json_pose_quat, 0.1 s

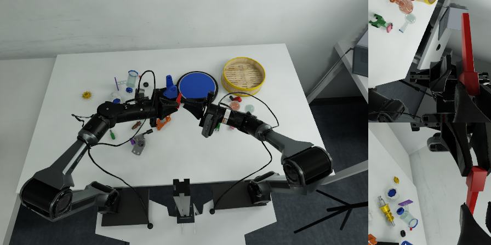R 267 -31 278, 41 91 4, 38 -21 90, 20. L 245 16 301, 28 -90 -33, 37 -22 90, 14. Camera -144 -4 924, 46 -1 -89, -6 -100 -1
{"right": {"position": [0.267, -0.031, 0.278], "rotation": [0.011, -0.291, -0.627, -0.722], "gripper": 0.020}, "left": {"position": [0.245, 0.016, 0.301], "rotation": [0.577, 0.781, 0.241, 0.002], "gripper": 0.014}}

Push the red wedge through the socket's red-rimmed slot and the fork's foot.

{"right": {"position": [0.260, -0.039, 0.280], "rotation": [0.010, -0.287, -0.626, -0.725], "gripper": 0.021}, "left": {"rotation": [0.577, 0.781, 0.240, 0.002], "gripper": 0.000}}
